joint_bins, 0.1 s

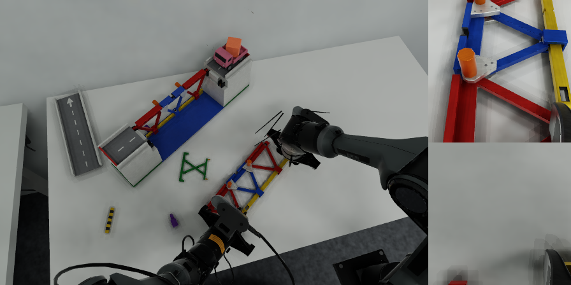R joints 22 111 -60 -25 42 96, 343 -230 18, 17 -25 -95, -83 -56 0, 17. L joints -60 109 -33 -7 -37 4, 220 -44 26, 45 -65 -61, -82 -57 1, 10. Camera 98 54 740, 41 -11 -90, -26 -97 0

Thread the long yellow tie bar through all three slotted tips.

130 128 129 128 128 130 8 128 128 128 128 128 128 24
